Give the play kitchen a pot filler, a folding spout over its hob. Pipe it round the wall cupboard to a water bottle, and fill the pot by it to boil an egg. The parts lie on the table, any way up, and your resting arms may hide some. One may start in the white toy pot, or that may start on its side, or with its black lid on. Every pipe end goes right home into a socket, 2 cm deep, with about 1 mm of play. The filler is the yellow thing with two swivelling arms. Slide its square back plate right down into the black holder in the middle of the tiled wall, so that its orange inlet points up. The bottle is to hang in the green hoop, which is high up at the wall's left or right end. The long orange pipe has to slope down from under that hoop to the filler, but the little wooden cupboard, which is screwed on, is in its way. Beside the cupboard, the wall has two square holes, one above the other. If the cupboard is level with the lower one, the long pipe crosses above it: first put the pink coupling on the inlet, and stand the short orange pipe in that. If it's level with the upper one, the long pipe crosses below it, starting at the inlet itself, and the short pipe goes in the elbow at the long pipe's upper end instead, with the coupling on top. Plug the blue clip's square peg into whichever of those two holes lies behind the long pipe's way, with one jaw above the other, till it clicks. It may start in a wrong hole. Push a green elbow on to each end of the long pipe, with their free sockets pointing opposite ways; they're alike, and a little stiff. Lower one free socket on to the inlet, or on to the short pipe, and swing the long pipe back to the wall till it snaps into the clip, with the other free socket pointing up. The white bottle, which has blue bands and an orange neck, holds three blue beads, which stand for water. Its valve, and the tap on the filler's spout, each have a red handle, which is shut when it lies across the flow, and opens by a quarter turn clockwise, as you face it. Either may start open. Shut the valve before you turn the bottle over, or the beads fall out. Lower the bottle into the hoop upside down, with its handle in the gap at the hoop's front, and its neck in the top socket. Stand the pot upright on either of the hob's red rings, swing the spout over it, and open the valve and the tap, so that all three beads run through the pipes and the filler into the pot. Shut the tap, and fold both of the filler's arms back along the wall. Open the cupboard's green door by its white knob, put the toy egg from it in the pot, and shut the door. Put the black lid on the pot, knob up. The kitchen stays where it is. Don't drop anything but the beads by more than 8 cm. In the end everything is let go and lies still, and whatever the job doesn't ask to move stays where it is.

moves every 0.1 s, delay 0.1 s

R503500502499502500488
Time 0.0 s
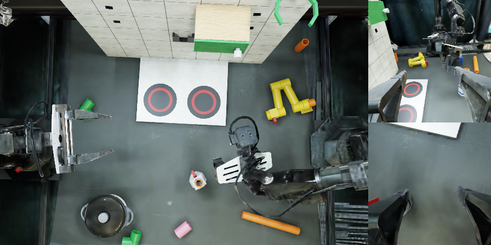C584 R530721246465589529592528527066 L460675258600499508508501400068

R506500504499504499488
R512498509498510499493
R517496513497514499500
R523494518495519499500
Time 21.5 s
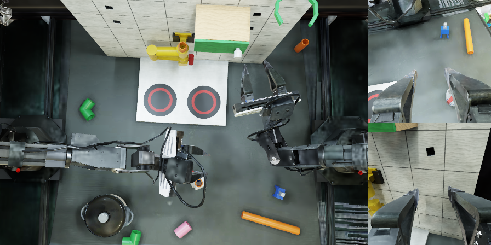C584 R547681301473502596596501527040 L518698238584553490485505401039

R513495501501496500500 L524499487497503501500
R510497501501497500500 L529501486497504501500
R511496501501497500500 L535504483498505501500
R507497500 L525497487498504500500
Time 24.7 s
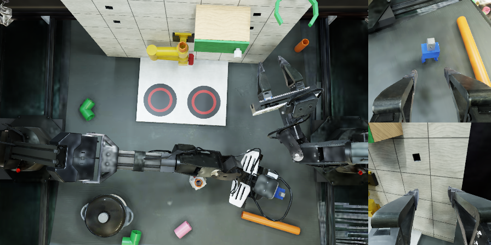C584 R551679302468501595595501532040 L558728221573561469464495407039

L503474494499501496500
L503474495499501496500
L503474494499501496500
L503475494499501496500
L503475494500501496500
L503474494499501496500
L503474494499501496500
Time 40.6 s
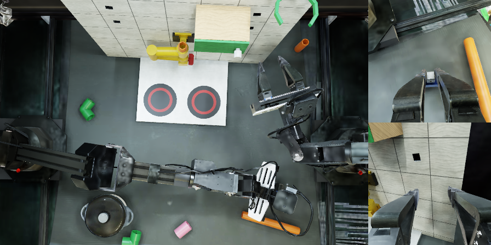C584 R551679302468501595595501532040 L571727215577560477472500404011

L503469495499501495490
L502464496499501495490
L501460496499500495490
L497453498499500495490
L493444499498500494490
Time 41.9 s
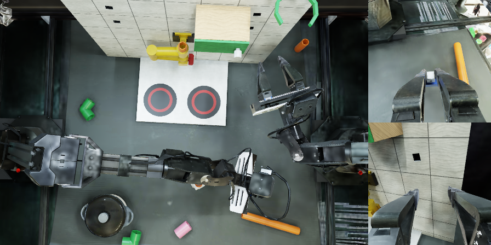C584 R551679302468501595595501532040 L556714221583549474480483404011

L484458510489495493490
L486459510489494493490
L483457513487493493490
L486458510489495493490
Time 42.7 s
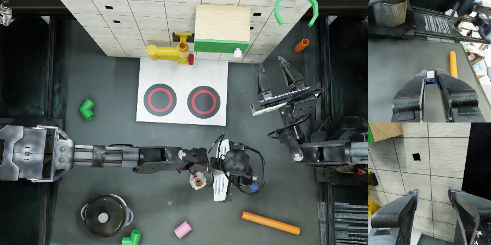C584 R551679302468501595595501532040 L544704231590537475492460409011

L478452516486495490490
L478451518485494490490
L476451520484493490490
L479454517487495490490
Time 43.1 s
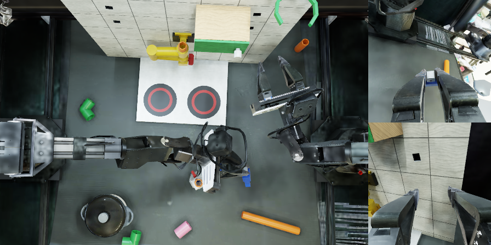C584 R551679302468501595595501532040 L538697237593530478497447416011

L480454520487495490490
L478454522486494490490
L481457519487495491490
R498500495501499499500 L482457522487494490490
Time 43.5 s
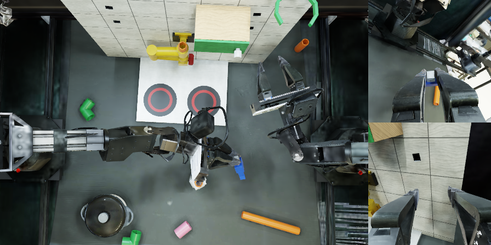C584 R551679302468501595595501532040 L532689245596521481500434425011

R498500489 L481458524485493490490
R498500489502498499500 L483461520488495491490
R495499478504496499500 L485461525487494490490
R493499468506494497500 L484462528485494490490
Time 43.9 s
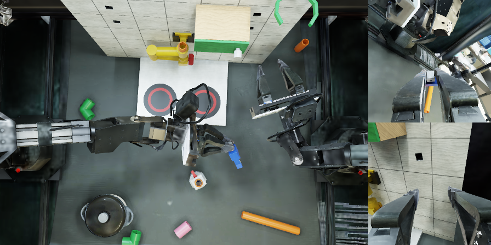C584 R551679299468499595595499532040 L528683253598514487502423436011

R494500471504494498500 L486465523488495491490
R495500469505494497500 L488468523490495491490
R495500466507493497500 L489470522489495491490
R493499460508492496500 L490470525488495491490
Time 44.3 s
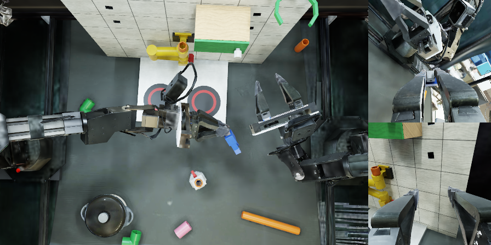C584 R549678288460494592592494539040 L525678263599507493503414449011

R492500458509491496500 L490471526489495491490
R492501458510490496500 L491474526490495491490
R492502463509491496500 L492475521492496492490
R489504464510490496500 L494477515494497493490
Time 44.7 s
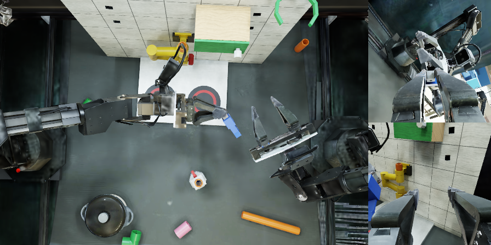C584 R545678272449485585586484549040 L523675274600502500502407463011

R487506466510490495500 L495480511496498494490
R487506469509491496500 L496480507498499494490
R486506474507492497500 L496482503499500494490
R486504479506493499500 L496483500500500495490
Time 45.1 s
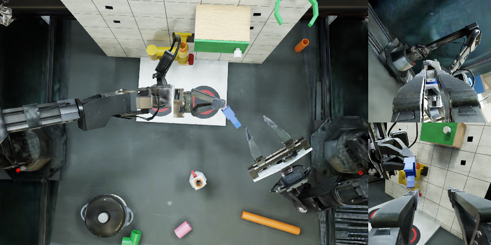C584 R541681263440480577579474555040 L523674276600500502501406466011

R487503483505494499500 L497484499501500495490
R490501488503496500500 L497484498501501496490
R491499493501497501500 L496485498501501496490
R491498495500497501500 L497486497501501496490
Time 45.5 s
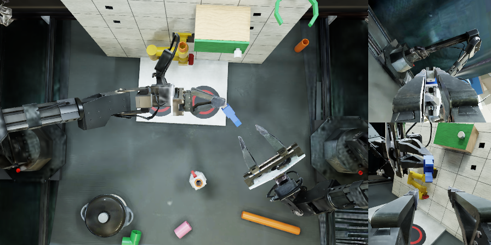C584 R537682260436477574577471557040 L523674277600500502501406467011

R491497497 L497484498502501496490
R492497501500499502500 L497485498502501496490
R493496504 L497485498501501496490
R495495505 L497485498501500496490
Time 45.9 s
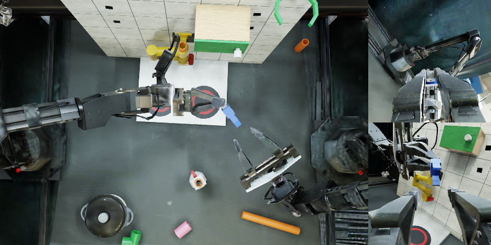C584 R534681259435476572575471559040 L523674276600500502501406467011

R496495504498500502500 L497485499501500496490
R497496503 L497484498501501496490
R498496502 L497485498502501496490
R500496502 L497485498502501496490
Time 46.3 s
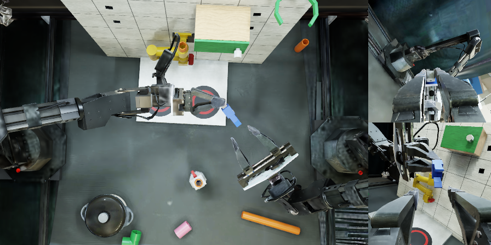C584 R533681260434477572575471559040 L523674276600500502501406467011

R500495502 L497483499502500495490
R500496502 L497485499502500496490
R500496502 L497484498501501496490
R501496502 L497486497502501496490
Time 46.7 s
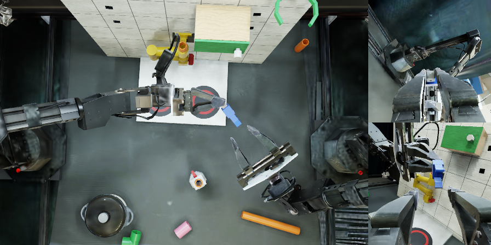C584 R533681260434477572575471559040 L523674277600500502501406467011

R501496502 L497485497502501496490
R501496502 L497485498502501496490
R500496502 L497484498501501496490
R500496501 L497485499501500496490
R501496501 L497485499501500496490
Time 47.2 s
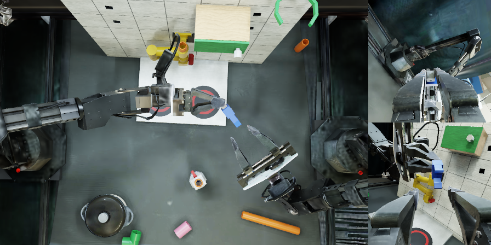C584 R533681260434477572575472559040 L523674276600500502501405467011

R501496502 L497484498502500496490
R501496501 L497485498502501496490
R500496501 L497484497502501495490
R501497501 L497483498502501495490
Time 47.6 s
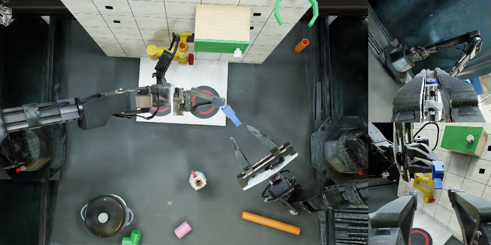C584 R533681260435477572575472559040 L523674277600500502501405467011

R500497501 L497484498502501496490
R501497502 L497485497502501496490
R501496501 L497485498502500496490
R501496501 L497485498501501496490
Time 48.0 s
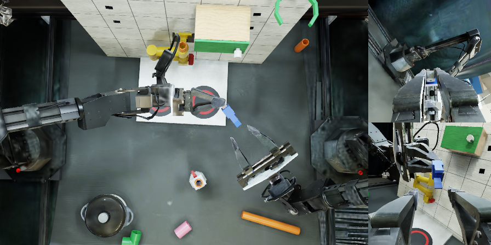C584 R533681260435477572575472559040 L523674277600500502501406467011

R501496501 L497486498501501496490
R501496501 L497485498502501496490
R501497501 L497486498501500496490
R500498501 L497485498501501496490
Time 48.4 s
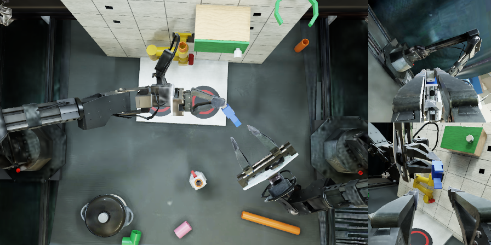C584 R533681260435476572575472559040 L523674277600500502500406467011

L497484498502501496490
L497486498502501496490
L497486499501500496490
L497485498502500496490
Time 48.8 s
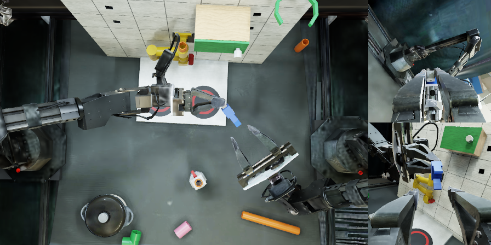C584 R533680260435476572576472559040 L523674277600500502500406467011

R500497502 L497485498502501496490
R501497503 L497486497502501496490
R502496504500500501500 L497486497502501496490
R503496505 L497486498501501496490
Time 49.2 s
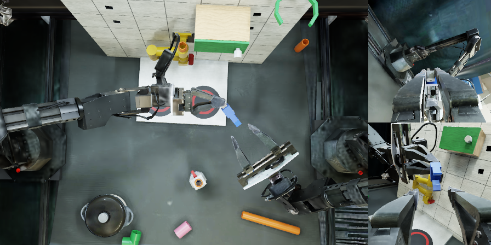C584 R533679261435476572576474559040 L523674277600500502500406467011

R501495508500500501500 L497485497502501496490
R498496510 L497485498501501496490
R494496515 L497485498501500496490
R490496516 L497485498501500496490
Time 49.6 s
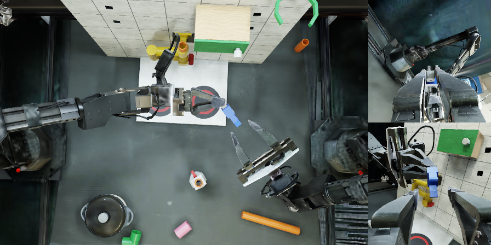C584 R532677265436476573577475559040 L523674277600500502500405467011

R492497512 L497485498502501496490
R492496510 L497485497502501496490
R492496508 L497485497502501496490
R491497508 L497485497501501496490
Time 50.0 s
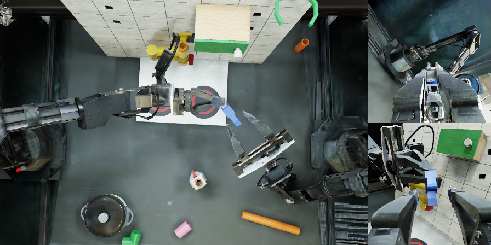C584 R530676268436476573576475559040 L523674277600500502501406467011

R493497507 L497486497502501496490
R495497504 L497485498502501496490
R495498504 L497485497501501496490
R495498504 L497484498501500496490
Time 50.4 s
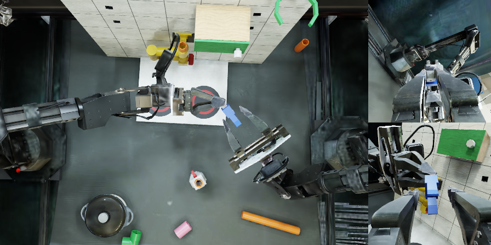C584 R528676271436476573576475559040 L523674277600500502501406467011

R495498505 L497485497501501496490
R496498503 L497485497502501496490
R497498502 L497484497502501495490
R497498501 L497484498501501496490
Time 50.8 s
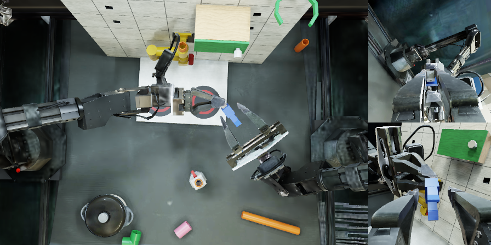C584 R526675272436476573576475559040 L523674277600500502501406467011

R498499501 L497485498502501496490
L497485497502501496490
R499498499500499501460 L497485498501500496490
R499499500500499501460 L497485498501500496490
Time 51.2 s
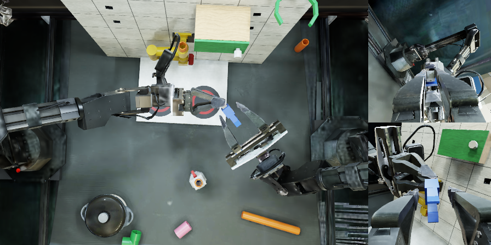C584 R526675273435476572576475560026 L523674277600500502501406467011

R500499500500500500474 L497485498501500496490
R500500500500500500483 L497485497502501496490
R500499500500500500483 L497485497502501496490
R500500500500500500483 L497485497502501496490
L497486497502501496490
L497485497502501496490
L497484497502501496490
L497485497502501496490
L497485496502501496490
L497485497502501496490
L497485497502501496490
L497486497502501496490
L497485497502501496490
L497486497502501496490
L497485497502501496490
L497484497502501496490
L497485497502501496490
L497486497502501496490
L497486497502501496490
L497486497502501496490
L497485497502501496490
L497486497502501496490
L497484497502501496490
L497484498502501496490
L497485497502501496490
L497486496502501496490
L497485497502501496490
L497486497502501496490
L497485498502501496490
L497486497502501496520
L497485497502501496520
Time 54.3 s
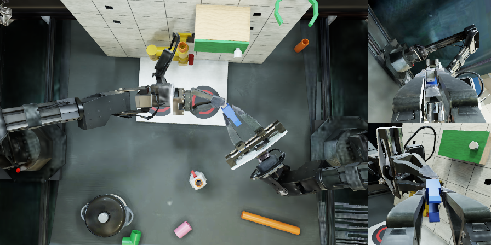C584 R526675272435476572576475560018 L523674277600500502500405468014

L497485496502501496516
L497485497502501496500
L497485497502501496500
L497485498502501496500
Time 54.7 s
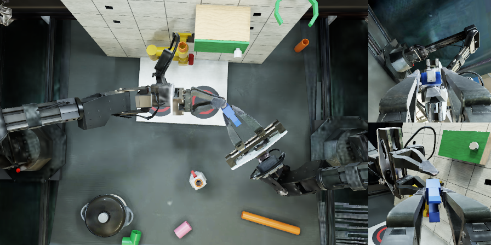C584 R526675272435476572576475560018 L523674277600500502500405468030

L497486498502501496500
L497485497502501496500
L497486498501500496500
L496486498501500496500
L495486497502501496500
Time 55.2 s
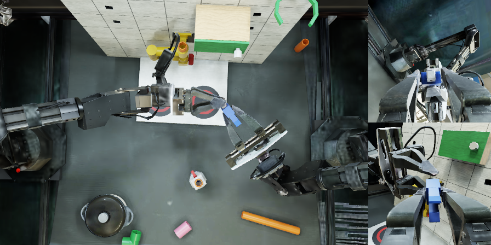C584 R526675272435476572576475560018 L523674277600499502500405468030

L489487496502501496500
L482487498502501496500
L473485496503502496500
L467483495504503495500
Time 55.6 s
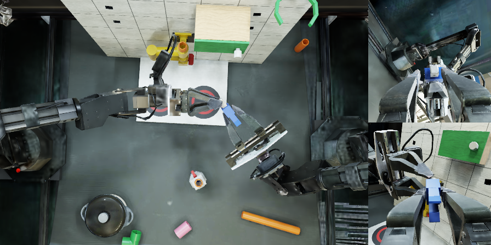C584 R526675272435476572576475560018 L519675277600501502501406467030

R500500501 L468484486507507494500
R501500501499501500490 L470486481510509493500
R503500507498505500490 L474487473513513492500
R504498511497508501490 L478488469515515492500
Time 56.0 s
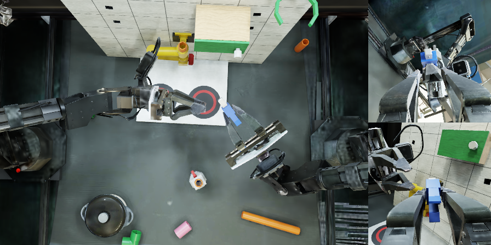C584 R526675273437477574577475559018 L510675272600498492495409459030

R507497520495513501490 L480489466517517492500
R509497525493517501490 L480490466517517491500
R510497530492520500490 L480490466517517491500
R511498531492521500490 L480491466517518492500
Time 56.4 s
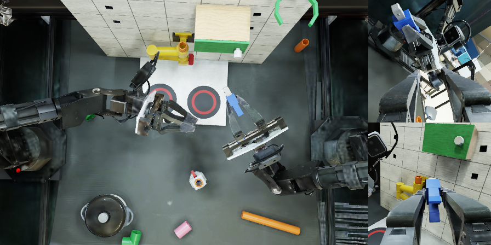C584 R529674281452482586587480545018 L505676261596496472481418446030

R511498531491521501490 L480492466517518492500
R512498531491522501490 L480492466517517491500
R512497531491522501490 L480491467516517491500
R512497531491522501490 L480492466516518492500
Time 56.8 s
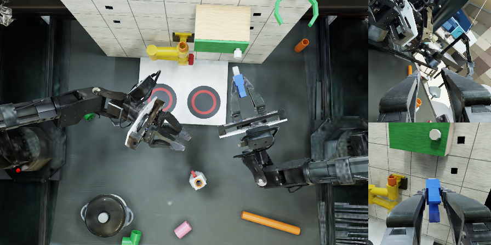C584 R533673291476491597596485522018 L500678250588498453465431436030

R511497530492520501490 L480491465516518492500
R509498528493517501490 L480489464517518491500
R507499524495512500490 L482488464517518490500
R507499520497509500490 L481489463517519491500
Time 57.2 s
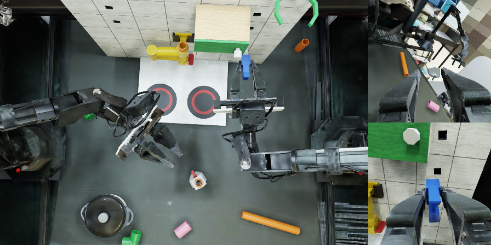C584 R537672301498500600599486502018 L494680239578505437450445433030

R504500515498504499490 L483488466515517491500
R502501511 L485488471513515491500
R500500507 L487487475511513492500
R499500504 L491486483507509493500
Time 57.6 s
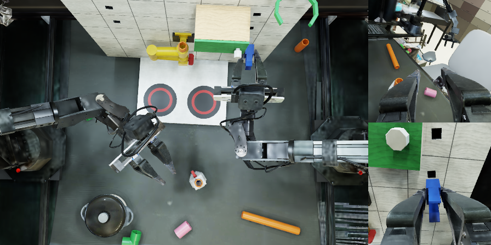C584 R538673305503502600599486498018 L490681230566513426436458435030

R500499503 L492485485505507494500
R499498502 L493486487505507494500
R500498502 L493485486505507494500
R500499502 L492486486504507494500
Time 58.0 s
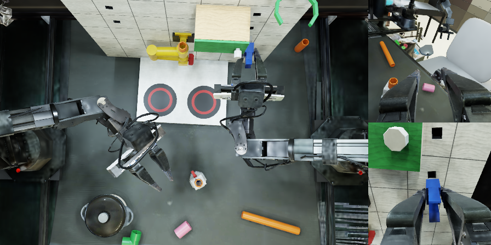C584 R538673306503502600599486498018 L488682227561517423432463437030

L493486487504506494500
L493487488504506494500
L493485488504506494500
L494485489503505494500
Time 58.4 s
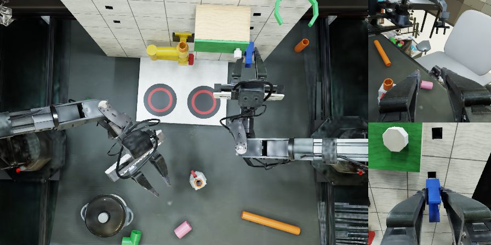C584 R538673306502502600599486498018 L487682224557520421428466439030

L496485492501503495500
L497486494500502495500
L497485496500502495500
L497485495500502495500
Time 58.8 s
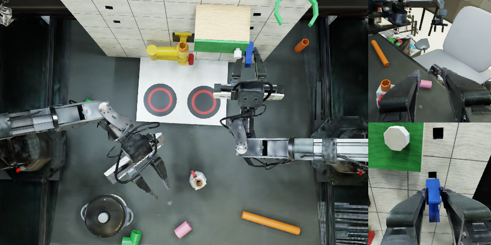C584 R538672306502502600599486499018 L486682223556521420427468440030

L497485495500502495500
L497486495500502495500
L497485496500502495500
L497485495500502496500
L497486495500502496500
L497485495499501496500
L497485496499501496500
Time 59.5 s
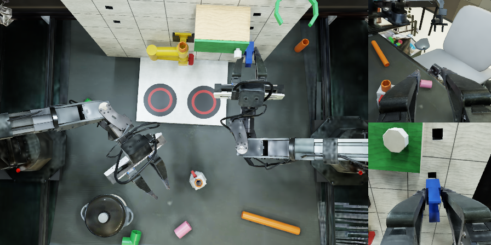C584 R538672306502502600599486499018 L486682223556521420427468440030

L497485496499501496500
L498486496499501496500
L497486496499501496500
L497486495499502496500
L497486495499501496500
L497487495499501496500
L497487495499502496500
L497486496499501496500
L496487495499502496500
L497486495499502496500
L497486495500502496500
L497488495500502496500
L497487496499501496500
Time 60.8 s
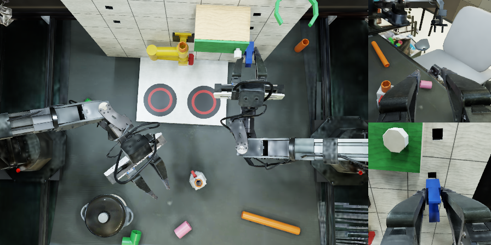C584 R538672306502502600599486499018 L486682223556521420426468440030

L497487495499501496500
L497487495499502496500
L497487495500502496500
L497487495500502496500
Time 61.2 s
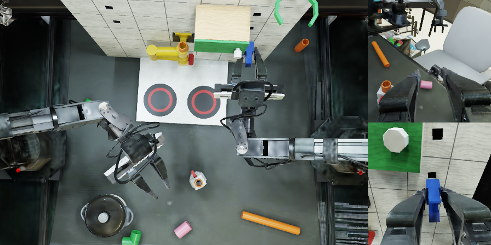C584 R538672306502502600599486499018 L486682223556520420427468440030

L497487495499502496500
L497487496499501496500
L497487496499501496500
R500500502500500499490 L497487496499501496500
R500499503 L497487495500502496500
R501498506500501499490 L497487495500502496500
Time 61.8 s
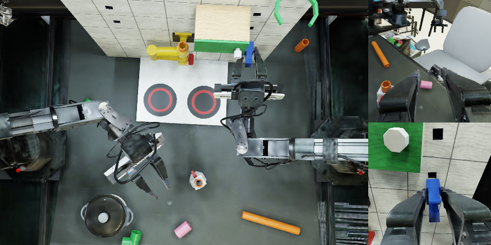C584 R538672306502502600599485499018 L486682223556520420427468440030

R501499507499501499490 L497487495500502496500
R501499507 L497487495499501496500
R499497505 L497486496499501496500
R499497504 L497489496499501497500
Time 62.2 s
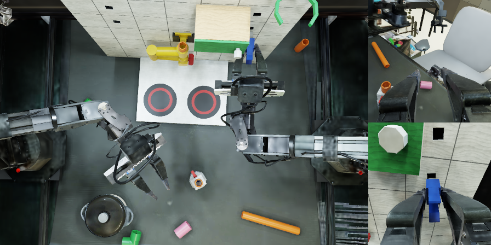C584 R539673308503502600598483498018 L486681223557520420426469440030

R499497504 L497490497500501497500
R499497503 L498491497
R499496503 L498491497
R499496503 L498492497
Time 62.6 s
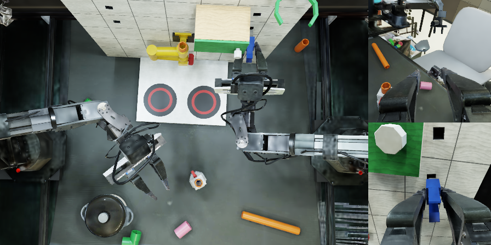C584 R539673309503503600598483498018 L486681223557520420426469440030

R500496503 L498492497
R499497503 L498492496
R499497503 L498492497
R499496503 L498491497499501497500
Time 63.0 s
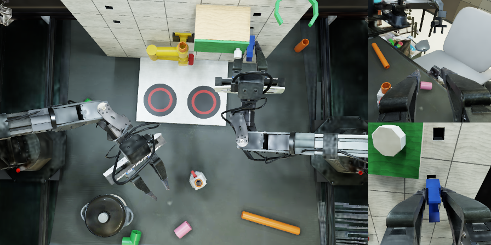C584 R539673310503503600598483498018 L486681223557520420426469440030

R499497504 L498491497
R499497505 L497491497
R499497506 L497492497
R500497508 L498492497
